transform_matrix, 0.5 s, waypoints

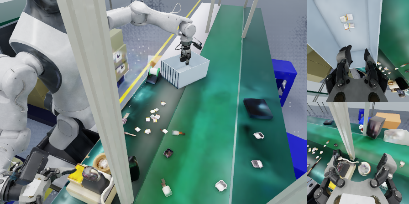R 357 -440 290, 89 37 -27, 38 -92 -2, 121. L 438 608 160, 7 9 -99, 70 -72 -2, 35. Camera 639 -533 803, -27 69 -67, 93 37 0
right matrix: 0.260 0.380 0.888 0.357 0.081 -0.925 0.372 -0.440 0.962 -0.025 -0.272 0.290; gripper: 0.121
left matrix: 0.713 0.698 0.067 0.438 0.693 -0.716 0.088 0.608 0.110 -0.016 -0.994 0.160; gripper: 0.035

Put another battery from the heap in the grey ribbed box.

left matrix: 0.882 0.470 0.027 0.447 0.470 -0.883 0.011 0.493 0.029 0.004 -1.000 0.204; gripper: 0.036
